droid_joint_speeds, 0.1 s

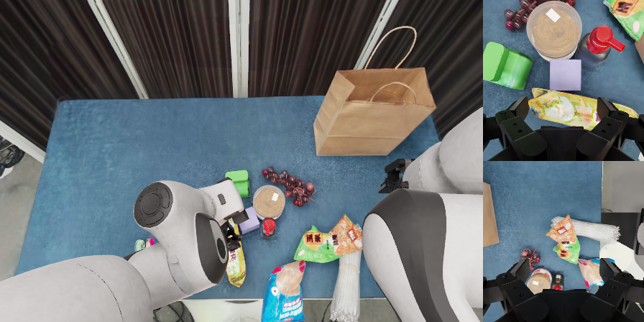R joints -1 -40 -1 -153 -1 113 44, 334 -260 308, 0 -1 -100, -100 0 0, 85. L joints -24 1 -12 -157 -58 169 41, 367 28 91, 13 -29 -95, -91 -42 0, 85. Camera 206 -22 857, 38 3 -92, 2 -100 -2

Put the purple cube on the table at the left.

[0.00, 0.00, 0.00, 0.00, 0.00, 0.00, 0.00, 0.00, -0.01, 0.10, -0.03, 0.06, -0.02, 0.06, -0.03, 0.00]
